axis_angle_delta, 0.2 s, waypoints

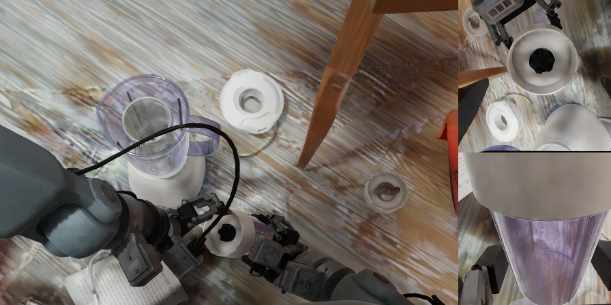R 271 -39 115, 50 51 -70, 86 -42 30, 68. L 259 28 238, 5 -52 -85, -49 73 -48, 101. Camera 105 5 1218, 28 -2 -96, -6 -100 0

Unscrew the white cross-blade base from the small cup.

right rotation: 0.86 -0.26 0.44 0.1; gripper: 5.7
left position: 0.2 -2.5 -4.0; rotation: -0.47 0.65 -0.59 0.2; gripper: 10.1
